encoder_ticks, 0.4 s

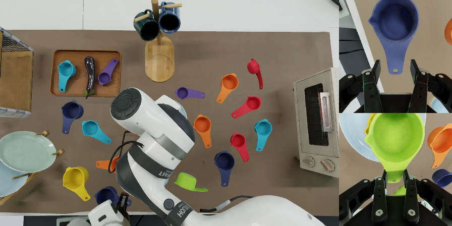R joints 26 29 20 -86 -11 96 44, 445 -1 108, -20 -22 -95, 11 -97 20, 34. L joints -36 -35 -27 -164 -9 126 -123, 189 175 62, 2 15 -99, 97 -26 -2, 54. Camera 461 -5 753, 11 0 -99, 0 -100 0
2349,2376,2272,1067,1928,3135,2552,34,1643,1654,1742,185,1944,3484,646,54

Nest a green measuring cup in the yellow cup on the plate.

2349,2384,2269,1057,1928,3158,2550,0,1645,1663,1733,160,1944,3526,641,53
